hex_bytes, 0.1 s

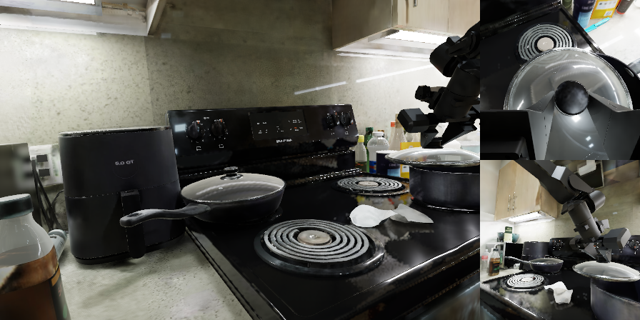R 462 74 629, 4 79 61, 100 0 -5, 35. Camera 219, -1 13 99, 100 7 0

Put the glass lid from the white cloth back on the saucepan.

8248C282C7BE800850FFF
